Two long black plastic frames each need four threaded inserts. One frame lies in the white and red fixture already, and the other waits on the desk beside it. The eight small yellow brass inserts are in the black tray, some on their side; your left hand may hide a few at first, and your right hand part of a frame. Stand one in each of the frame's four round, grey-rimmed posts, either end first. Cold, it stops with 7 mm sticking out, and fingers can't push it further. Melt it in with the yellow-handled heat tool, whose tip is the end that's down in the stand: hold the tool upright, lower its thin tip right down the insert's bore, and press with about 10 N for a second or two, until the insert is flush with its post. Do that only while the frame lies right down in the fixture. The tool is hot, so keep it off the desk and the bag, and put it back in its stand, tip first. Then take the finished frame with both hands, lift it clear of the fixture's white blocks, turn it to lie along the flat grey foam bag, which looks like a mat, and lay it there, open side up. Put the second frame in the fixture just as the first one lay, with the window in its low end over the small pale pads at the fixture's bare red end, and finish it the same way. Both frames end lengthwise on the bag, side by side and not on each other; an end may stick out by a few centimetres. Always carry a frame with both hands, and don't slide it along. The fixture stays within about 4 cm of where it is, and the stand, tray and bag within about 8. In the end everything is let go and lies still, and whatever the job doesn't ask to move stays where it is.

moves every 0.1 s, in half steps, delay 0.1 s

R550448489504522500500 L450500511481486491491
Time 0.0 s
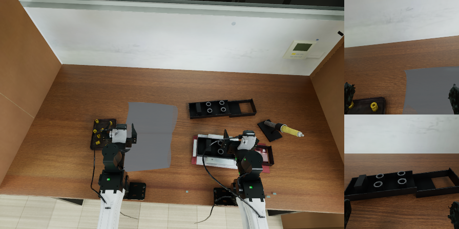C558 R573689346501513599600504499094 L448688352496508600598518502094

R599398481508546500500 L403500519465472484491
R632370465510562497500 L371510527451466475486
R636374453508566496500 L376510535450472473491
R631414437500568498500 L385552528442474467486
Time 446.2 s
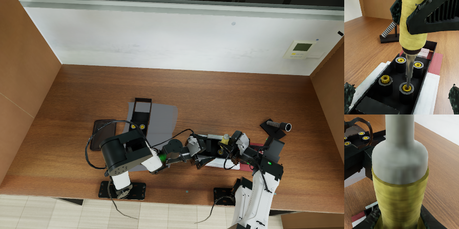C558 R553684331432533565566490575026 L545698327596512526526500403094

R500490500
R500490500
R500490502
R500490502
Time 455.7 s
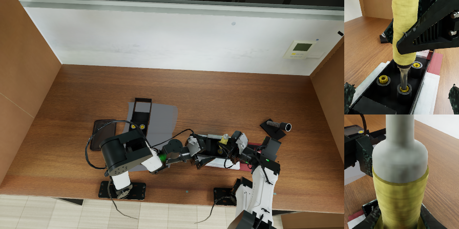C558 R554690334429531563565495576026 L545698327596512526526500403094

R508538492483508491490
R508538494484508493490
R510538493482510493490
R510538493482510493490
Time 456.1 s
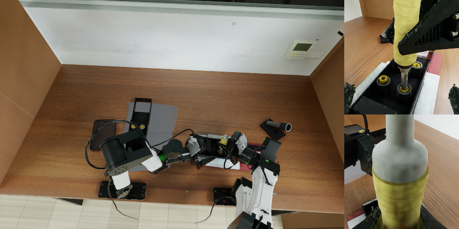C558 R554690333429531563565493576026 L545698327596512526526500403094

R510538493482510493490
R510538495482508493490
R510538495482508493490
R510536495482508493490
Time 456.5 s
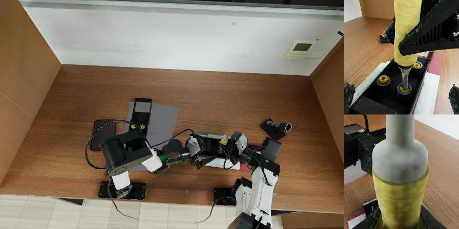C558 R554690333429532563565493576026 L545698327596512526526500403094

R510536495482510495490
R510536495482510495490
R510538495482510495490
R510536495482510495490
R510538495482510495490
R510536495482510495490
R510538495482510495490
R510536495482510495490
R510538495482510495490
R510538495482510495490
R510536495482510495490
R510538495482510495490
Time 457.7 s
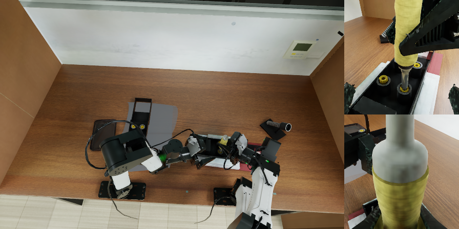C558 R554690333429532563565493576026 L545698327596512526526500403094

R510538495482510495490
R510538495482510495490
R510538495482510495490
R510536495482510495490
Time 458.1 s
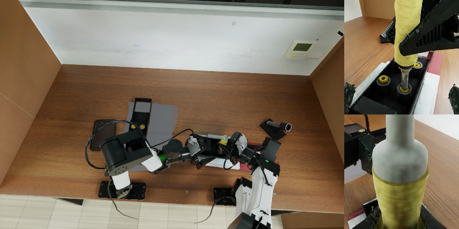C558 R554690333429532563565493576026 L545698327596512526526500403094

R510538495482510495490
R510538495482510495490
R510538495482510495490
R510538495482510495490
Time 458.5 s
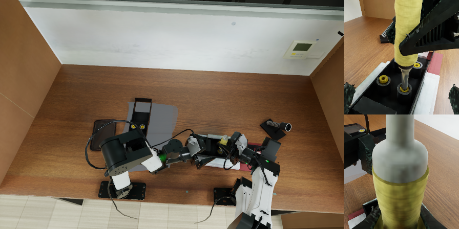C558 R554690333429532563565493576026 L545698327596512526526500403094

R510536495482510495490
R510538497482508495490
R510538499482508497490
R510538499482508497490
R510538499482508497490
R510538497482508497490
R510538497482508497490
R510538497482508497490
R510538497482508497490
R510538497482508497490
R510538497482508497490
R513514511488506499490
R513488523494502502490
R513480521494502500490
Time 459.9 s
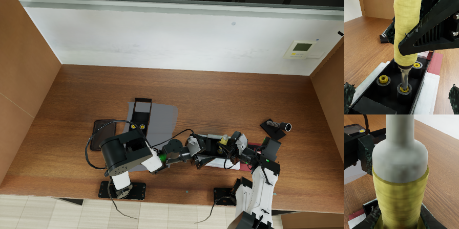C558 R554690334429532563565495576026 L545698327596512526526500403094

R511470515
R509460512
R507448512506502496490
R505440512510500495490
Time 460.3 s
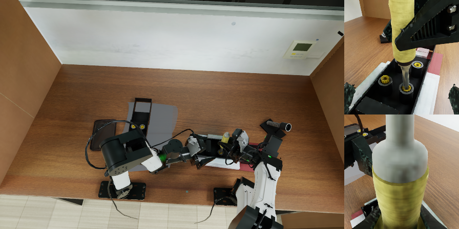C558 R555689335430535562566500575026 L545698327596512526526500403094

R505436512510500495490
R505434512510500495490
R505432510512500495490
R500442506508498500490
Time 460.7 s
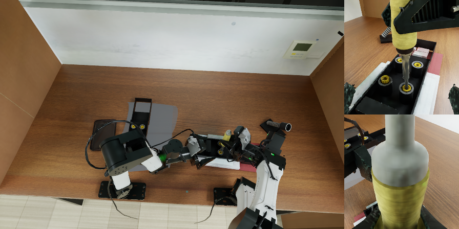C558 R555684335430536562567501575026 L545698327596512526526500403094

R498452502506498502490
R496458502508496502490
R496460506512496501490
R496458508514496501490
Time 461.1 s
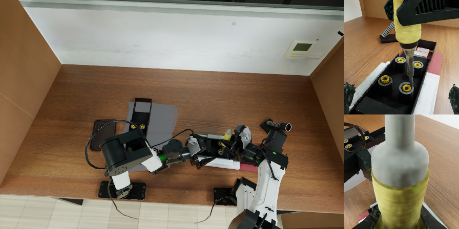C558 R555683334431539561568504574026 L545698327596512526526500403094

R496458508514496501490
R496458508516496503490
R496456508516496503490
R494462506514496503490
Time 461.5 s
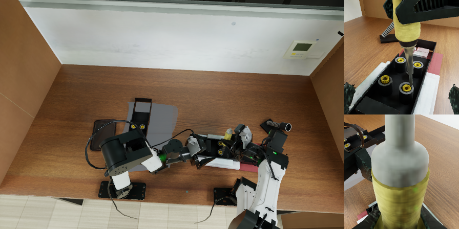C558 R556682335432539562568502574026 L545698327596512526526500403094

R494470502510496503490
R494484500504496504490
R496492498
hold
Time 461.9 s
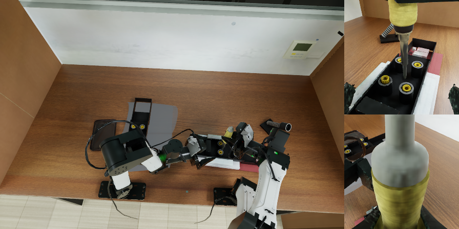C558 R555678335430535563567499575026 L545698327596512526526500403094

hold
hold
hold
hold
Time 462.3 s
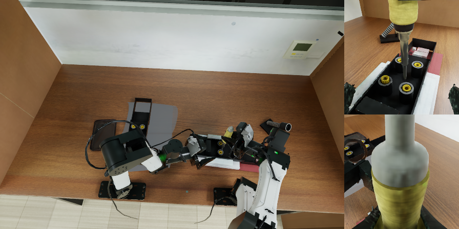C558 R555678335430535562566500575026 L545698327596512526526500403094

hold
hold
R501500510504498498490
R501498520506496498490
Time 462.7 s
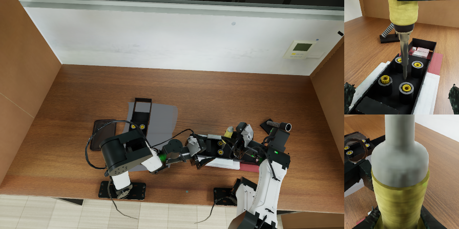C558 R555678335430535562566499575026 L545698327596512526526500403094

R501498526508494498490
R501498526506496500490
R501496524506496500490
R501496520504496502490
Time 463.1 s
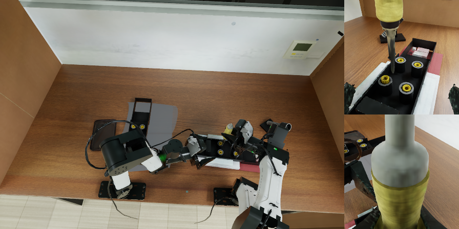C558 R556677340428533562563492577026 L545698327596512526526500403094

R501498512
R500496508
R498500506
R498506506
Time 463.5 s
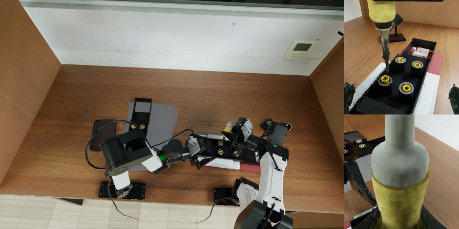C558 R556678342427532561562492578026 L545698327596512526526500403094

R498514504
R500524504
R498526500492502504490
R496528494490502507490
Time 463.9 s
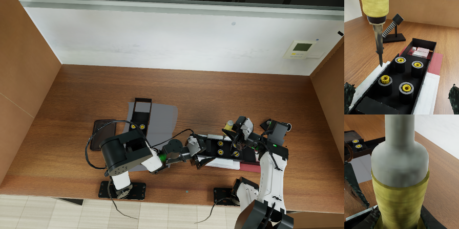C558 R557677344428531562561488578026 L545698327596512526526500403094

R496524492490502507490
R496522494492502504490
R498520494492500504490
R498520492492500504490
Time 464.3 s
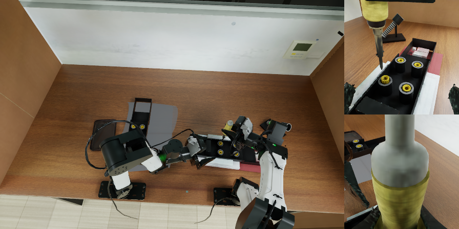C558 R556678344427531561562490578026 L545698327596512526526500403094

R498516494494500502490
R498512496
R500506498
hold
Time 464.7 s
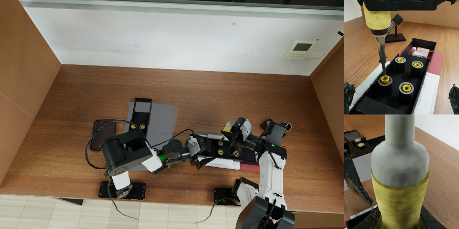C558 R556680343427532560562493578026 L545698327596512526526500403094

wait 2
R502504502498502500490
R502508502496502502490
R502512504494502502490
R504512506494502502490
R504508506
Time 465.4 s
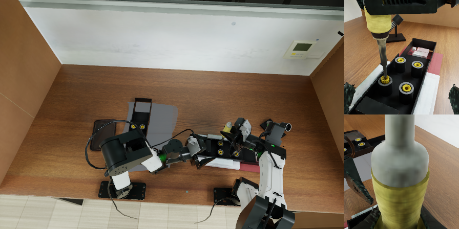C558 R556682343427532560562495578026 L545698327596512526526500403094

R504506504
R504506506496502500490
R504510506494502502490
R504510508494502502490
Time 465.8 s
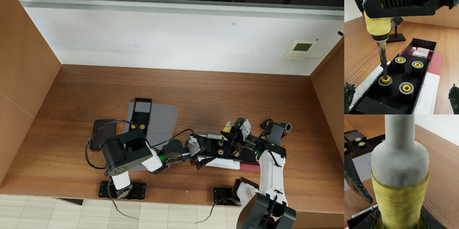C558 R556683343426533559562497579026 L545698327596512526526500403094

R505510510
R505512510494500502490
R504514508492500502490
R504508506
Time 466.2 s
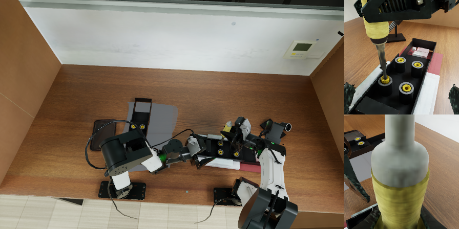C558 R557685344426533558562500579026 L545698327596512526526500403094

R502502504
hold
R502498502
R502498502
hold
R502498504
R502498504
R502498504
R502498502
R502498502
R502496504
R502496504
R502508500498502500490
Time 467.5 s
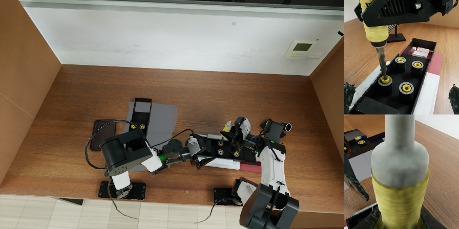C558 R557685345426533558562501579026 L545698327596512526526500403094

R500518496
R498524494
R498530494
R498534492
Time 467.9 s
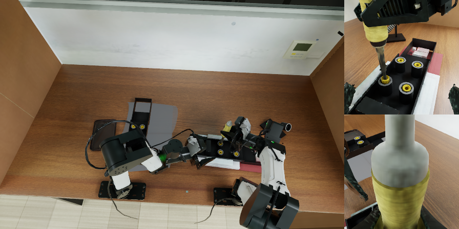C558 R557686345426533558562501578026 L545698327596512526526500403094

R497534490
R495532490
R495530490
R495532490
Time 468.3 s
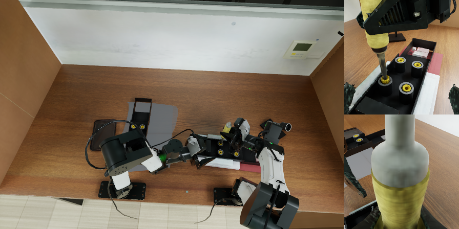C558 R557688345426534559563501578026 L545698327596512526526500403094

R497534488
R497536486496500500490
R497540484
R497542486496502496490
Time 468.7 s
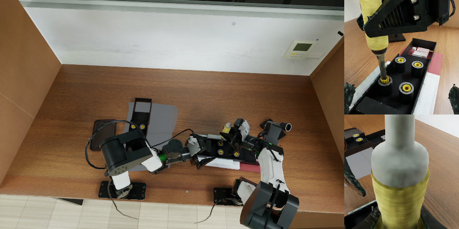C558 R557688345426533559562501578026 L545698327596512526526500403094

R499542488496502494490
R501542488494504494490
R501542488492504494490
R501542488492504494490
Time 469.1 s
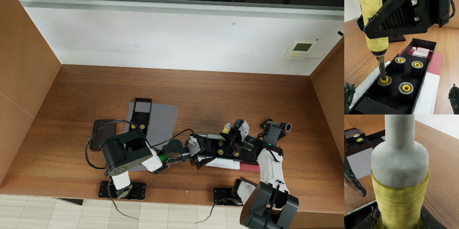C558 R557689345426532559562500579026 L545698327596512526526500403094

R501542488492504494490
R501544488492504494490
R501542488492504496490
R501540490492504496490
R501540490490504497490
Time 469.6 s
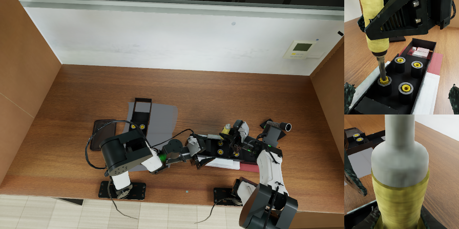C558 R556689344426531559562497579026 L545698327596512526526500403094

R503542490490504497490
R503542490490504497490
R503544490490504497490
R503544490488504495490
R503544490490504495490
R503544490490504495490
R503544490490506495490
R503544490490504495490
R503544490488506495490
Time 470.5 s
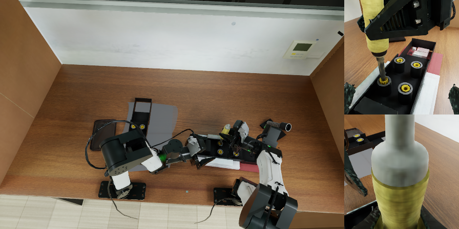C558 R556689344425530559561497579026 L545698327596512526526500403094

R506544492488506495490
R506542492488506495490
R506540492488506495490
R506538492488506497490
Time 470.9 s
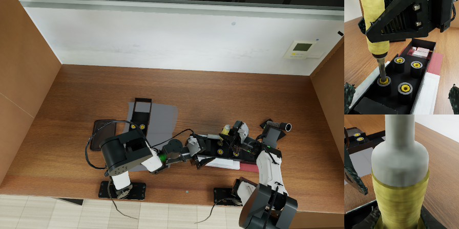C558 R556690344425531559561496579026 L545698327596512526526500403094

R506538494488506497490
R504536494488506497490
R504534494488506497490
R506534494488506497490
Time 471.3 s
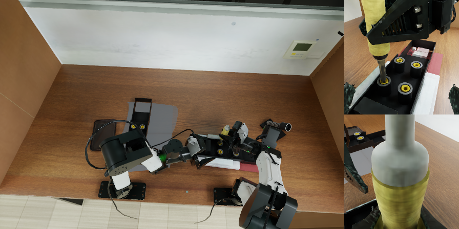C558 R556690344425531559561496579026 L545698327596512526526500403094

R506534494486506497490
R506532494488506497490
R506532496488506497490
R504532496488506497490
R504532496488506497490
R506532494488506497490
R506532494488506497490
R506532496488506497490
R504532496488506497490
R504532496488506497490
R506532494488506497490
R506532494488506497490
R506532494488506497490
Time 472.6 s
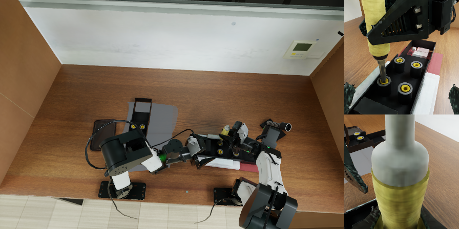C558 R556690344425531559561496579026 L545698327596512526526500403094

R506532496488506497490
R504532496488506497490
R504532496488506497490
R506532494488506497490
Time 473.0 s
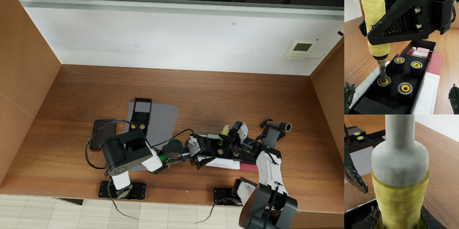C558 R556690344425531559561496579026 L545698327596512526526500403094

R506532494488506497490
R506532496488506497490
R504532496488506497490
R506534494488506495490
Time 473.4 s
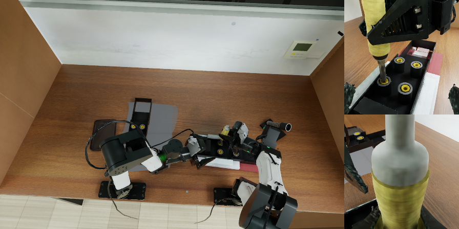C558 R556690344425531559561495579026 L545698327596512526526500403094

R506538492486506495490
R506538492488506495490
R506538492488506495490
R506538492488506495490
R506538492488506495490
R504538492488506495490
R504538492488506495490
R506538492488506495490
R506538494486506495490
R508512506492504498490
R509486520498500500490
R511476519
R509466516
R507456512506500496490
R505448510508500496490
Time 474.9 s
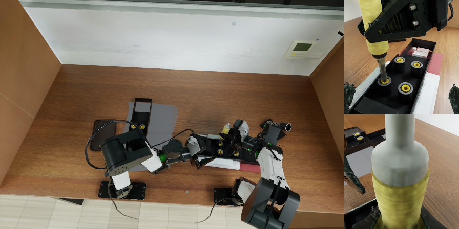C558 R557690345425533558562501579026 L545698327596512526526500403094

R503438512512500495490
R503430512514500497490
R503426512514500497490
R503422512514498497490
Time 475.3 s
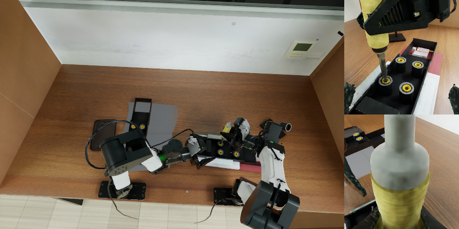C558 R557687345427535558563502578026 L545698327596512526526500403094

R500430506512498499490
R496440502510498501490
R496450500510496501490
R496454502510496501490
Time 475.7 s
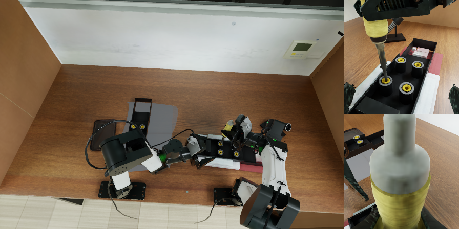C558 R558684345427537558563504577026 L545698327596512526526500403094

R496458504512496503490
R496458506516496503490
R496458506514496503490
R496458504514496503490
R496460504514496503490
